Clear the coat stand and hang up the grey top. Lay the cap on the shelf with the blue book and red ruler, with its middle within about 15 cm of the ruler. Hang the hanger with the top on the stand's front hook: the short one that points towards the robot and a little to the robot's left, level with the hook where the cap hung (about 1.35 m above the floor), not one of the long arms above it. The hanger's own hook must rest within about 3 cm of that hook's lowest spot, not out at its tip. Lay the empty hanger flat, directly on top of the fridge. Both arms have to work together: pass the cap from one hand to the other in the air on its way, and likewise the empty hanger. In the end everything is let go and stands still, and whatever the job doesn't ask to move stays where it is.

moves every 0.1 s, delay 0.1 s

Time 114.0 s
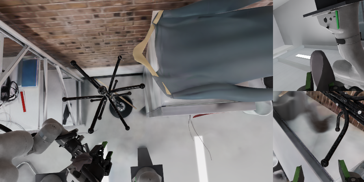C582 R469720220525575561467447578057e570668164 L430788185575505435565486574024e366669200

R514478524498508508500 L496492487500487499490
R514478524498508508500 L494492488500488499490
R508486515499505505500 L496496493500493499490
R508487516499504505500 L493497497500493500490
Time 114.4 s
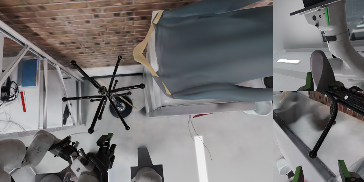C582 R474711229522580556484447583057e574672162 L429785180586503449551485585023e363665195

R509485521499506507500 L489496500501491501490
R512477528498508509500e501500491 L483494496501487500490
R508484519499504506500e499499492 L488495495501492500490
R504487518499504505500 L484499503501493502490
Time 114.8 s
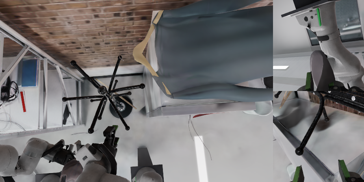C582 R479704238518583552497447585057e575673161 L424783180592503462538484591023e359662190

R505486523499506508500 L476500511503492503490
R509479531498507509500 L467499512503489503490
R506486521499504505500 L477498504502494502490
R503488520499505505500 L480502506502495503490
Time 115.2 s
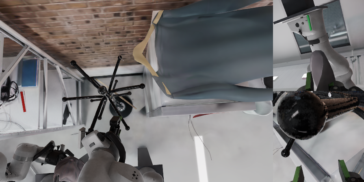C582 R482698247513586549509450586057e575673160 L415783184596508475526482595023e354659185

R504485526499506507500 L475505511503494504490
R508481533499507509500 L466506514503492504490
R504488521499504506500 L477504507501495502490
R502490520499504505500 L480507506502496503490
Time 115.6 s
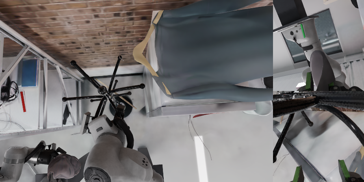C582 R485692257508588547522452585057e573671162 L404785189598513485518479596023e350658182

R504487527499506507500e490491502 L475511507503494504490
R507483535499507509500e488490503 L466512510503491505490
R504489523499504506500 L476507504502495503490
R502492521499504505500 L479509503502496504490
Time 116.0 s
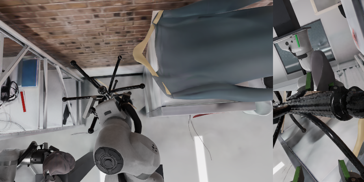C582 R487687268503589545534456583057e570668163 L393789193598519496509476597023e346658180

R503491528499506507500 L475512506503495505490
R506489537499508509500 L466513507504493505490
R503492524499505506500 L478508502502496503490
R502496523500504505500 L478509502502497504490
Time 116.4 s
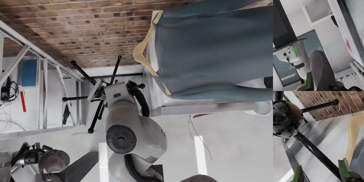C582 R490683279497590544546462580057e567666166 L383793196597525505503472596023e342659179

R503498529500506507500 L474511503503496505490
R506498538499508509500 L464512504504494506490
R502498525499505505500e488493509 L477508500503496503490
R503502522499505504500e489493507 L479508501503497504490
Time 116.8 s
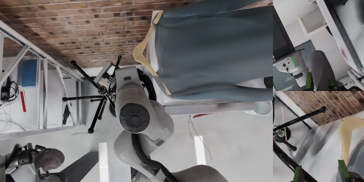C582 R492683291492590544557468576057e565665171 L371797198594532513498467594023e338660178

R507508527498507506500 L474510502503497505490
R512511535498507508500 L464511504504495506490
R506506524499504505500 L477507500503497503490
R505510519499505504500 L479507501503497504490
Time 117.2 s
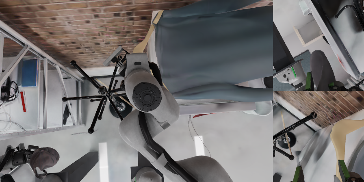C582 R496686302488590542566475571057e562664174 L360801200590537521495462592023e335661178

R510516520498507505500 L473508503504497505490
R516522526497507507500 L464509504505495506490
R509513518498504505500 L477507500503497503490
R509513511498504504500 L479506501503498504490
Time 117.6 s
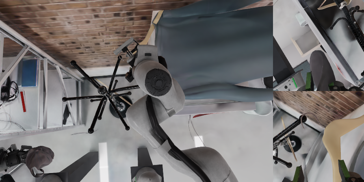C582 R501693310485590540574483566057e562666178 L348804201586543528493456589023e331662177

R515520508498506505500 L473507503504497506490
R522528510497507506500 L463508504504495506490
R514518507498504505500e506504499 L477506500503497503490
R512514498498503504500 L478506503503498504490
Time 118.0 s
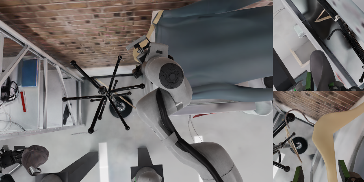C582 R508702313481590538580492560057e566669179 L336806202581547535492450586023e328664177

R517516491497504504500 L473507505504497506490
R526524488496505505500 L464507504505495507490
R516515493498503504500 L478505500503497503490
R503504499 L479505502503498504490
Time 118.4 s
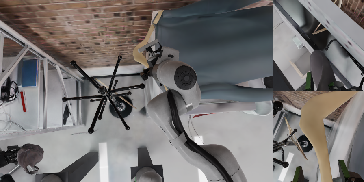C582 R516710310477591535583500555057e570671175 L324809204575551542492444583023e325665177

R496498502 L472506505504497506490
R499498502 L463507505505495507490
R501499501 L477505501503497504490
L479505503503498504490
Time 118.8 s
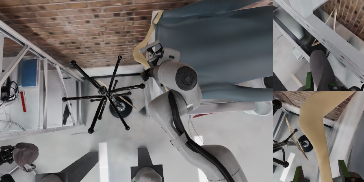C582 R516710310477591535584500555057e571671175 L313811205568555549493439579023e322667176

L472505506504497506490
L463507506505495507490
L477505503504497504490
L480504506504497504490
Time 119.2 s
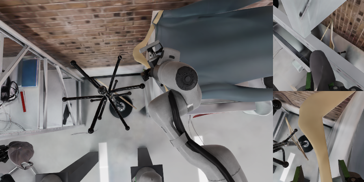C582 R516710310477591535584500555057e571671175 L301813207561557555494434575023e318670176

L473504509504496506490
L464506509505495507490
L478505505503497504490
L479505508503497504490
